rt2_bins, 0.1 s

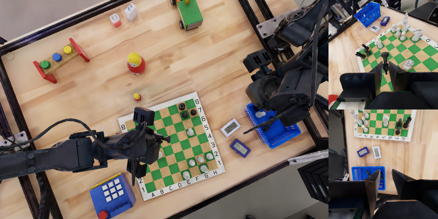R -134 -250 151, -14 22 -97, 99 2 -13, 27. L -122 38 74, -20 -67 -72, -79 54 -29, 13. Camera -115 16 704, 10 -5 -99, -42 -91 0

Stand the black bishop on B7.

0 128 128 128 128 128 128 170 131 130 128 129 114 123 255
